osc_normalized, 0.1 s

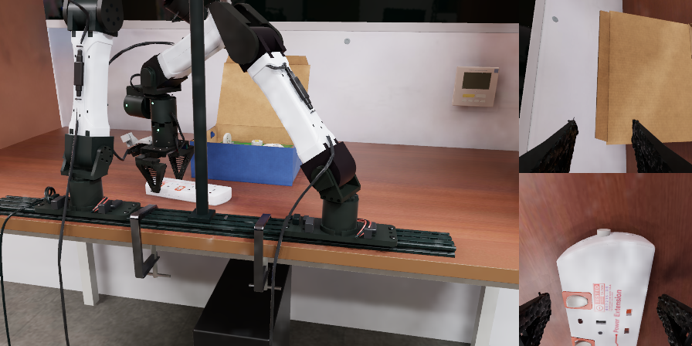R 166 148 29, 1 1 -100, 98 -20 1, 87. L 472 82 340, 63 -59 -51, -61 2 -79, 44. Camera -749 -257 367, 93 19 -31, 20 -98 1

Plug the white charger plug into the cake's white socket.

[0.000, 0.000, 0.000, 0.000, 0.000, 0.000, -0.90, 0.003, 0.002, -0.003, 0.003, -0.003, -0.014, -0.03]
